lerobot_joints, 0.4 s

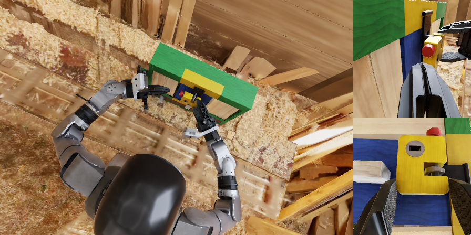R joints -32 -42 32 4 -45 -23 -7, 343 -28 188, 62 79 -1, -1 2 100, 50. L joints -21 45 -11 -1 -44 3 -44, 327 82 207, 53 -85 0, -85 -53 -1, 0. Camera 71 32 857, 28 -3 -96, 46 -87 16
{"right_j1.pos": -31.9, "right_j2.pos": -42.2, "right_j3.pos": 31.5, "right_j4.pos": 4.0, "right_j5.pos": -45.1, "right_j6.pos": -23.3, "right_j7.pos": -6.6, "right_grip.pos": 61, "left_j1.pos": -20.9, "left_j2.pos": 45.2, "left_j3.pos": -10.6, "left_j4.pos": -0.6, "left_j5.pos": -44.0, "left_j6.pos": 2.6, "left_j7.pos": -44.0, "left_grip.pos": 0}

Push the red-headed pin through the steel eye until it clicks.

{"right_j1.pos": -31.9, "right_j2.pos": -42.2, "right_j3.pos": 31.5, "right_j4.pos": 4.0, "right_j5.pos": -45.1, "right_j6.pos": -23.3, "right_j7.pos": -6.6, "right_grip.pos": 9, "left_j1.pos": -20.3, "left_j2.pos": 45.8, "left_j3.pos": -9.7, "left_j4.pos": 0.0, "left_j5.pos": -44.6, "left_j6.pos": 2.4, "left_j7.pos": -44.2, "left_grip.pos": 0}
